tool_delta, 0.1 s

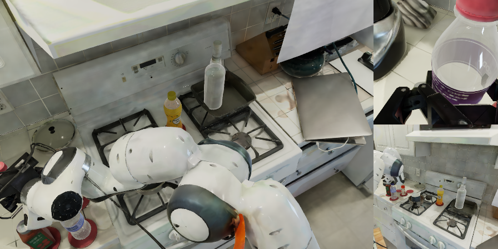R -521 804 389, -73 53 42, 50 0 87, 64. Camera 959, 0 79 61, 100 0 0

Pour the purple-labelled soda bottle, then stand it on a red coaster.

R500500500500500500460
